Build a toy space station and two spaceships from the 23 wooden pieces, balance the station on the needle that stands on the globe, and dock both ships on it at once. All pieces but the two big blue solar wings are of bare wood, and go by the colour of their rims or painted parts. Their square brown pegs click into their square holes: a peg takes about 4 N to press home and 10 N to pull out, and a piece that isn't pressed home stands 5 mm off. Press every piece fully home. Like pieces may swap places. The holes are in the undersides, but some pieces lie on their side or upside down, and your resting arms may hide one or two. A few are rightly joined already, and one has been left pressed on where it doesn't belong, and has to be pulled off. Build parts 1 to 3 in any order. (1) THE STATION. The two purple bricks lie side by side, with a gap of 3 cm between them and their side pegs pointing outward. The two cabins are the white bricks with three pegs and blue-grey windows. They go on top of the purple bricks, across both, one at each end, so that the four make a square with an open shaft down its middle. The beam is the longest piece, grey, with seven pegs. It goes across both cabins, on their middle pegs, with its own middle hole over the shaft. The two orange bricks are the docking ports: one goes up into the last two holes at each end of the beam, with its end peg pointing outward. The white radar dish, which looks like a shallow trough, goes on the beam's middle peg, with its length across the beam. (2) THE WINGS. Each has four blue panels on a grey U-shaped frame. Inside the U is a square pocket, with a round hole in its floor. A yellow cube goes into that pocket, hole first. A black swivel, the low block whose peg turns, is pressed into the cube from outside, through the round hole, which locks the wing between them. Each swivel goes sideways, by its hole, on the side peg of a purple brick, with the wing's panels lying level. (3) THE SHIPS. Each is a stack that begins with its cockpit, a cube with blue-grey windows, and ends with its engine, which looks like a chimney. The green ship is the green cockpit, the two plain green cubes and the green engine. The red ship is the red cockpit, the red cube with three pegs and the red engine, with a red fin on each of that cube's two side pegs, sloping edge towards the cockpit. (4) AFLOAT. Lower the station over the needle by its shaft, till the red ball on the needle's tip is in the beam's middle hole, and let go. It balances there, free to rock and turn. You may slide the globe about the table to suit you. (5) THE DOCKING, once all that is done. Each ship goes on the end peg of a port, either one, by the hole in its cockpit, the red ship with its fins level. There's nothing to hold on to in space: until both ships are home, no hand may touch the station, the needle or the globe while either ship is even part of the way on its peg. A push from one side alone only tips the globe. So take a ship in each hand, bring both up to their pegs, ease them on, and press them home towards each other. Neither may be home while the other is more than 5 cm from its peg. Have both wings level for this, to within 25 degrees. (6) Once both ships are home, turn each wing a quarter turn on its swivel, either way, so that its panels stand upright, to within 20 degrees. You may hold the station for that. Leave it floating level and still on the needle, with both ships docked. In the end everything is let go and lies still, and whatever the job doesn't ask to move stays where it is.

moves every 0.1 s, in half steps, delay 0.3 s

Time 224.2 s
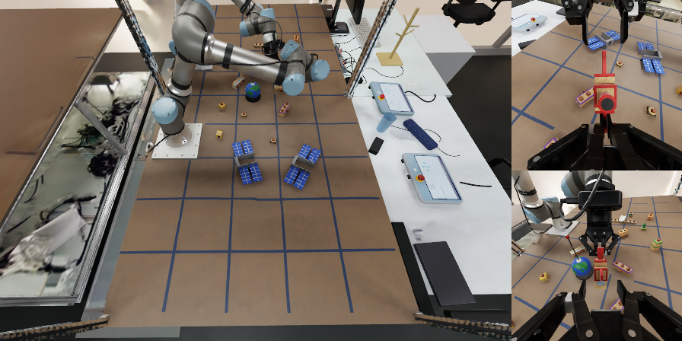C560 R535686496466563570593513534056 L526706517513577437407488466006

L512550603535536474494
L509552615540542474494
L506556627543548475494
L502556636545554476494
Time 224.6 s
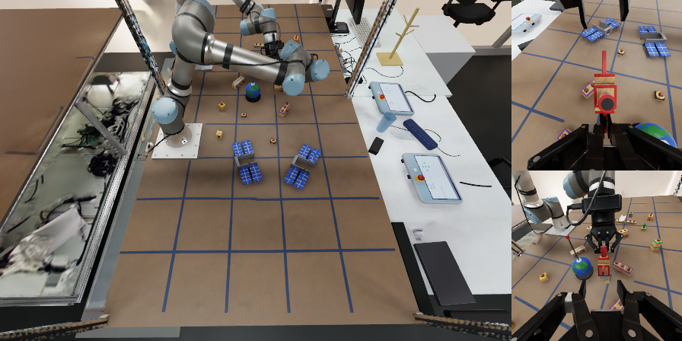C560 R535686496466563570593514534056 L528710525514581444403499474006

L497556643548558480494
L493554647549562482494
L487550649548564486494
L483546650546566490494
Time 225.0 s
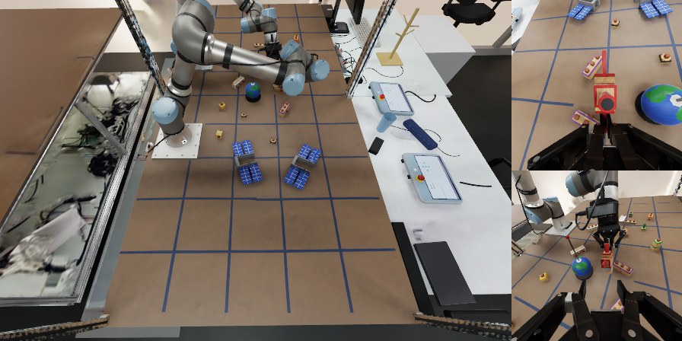C560 R535686496466563570593514534056 L529716540514589456401512494006

L477542647544566493494
L475538642543566497494
L471534636541564501494
L471528627538560503494
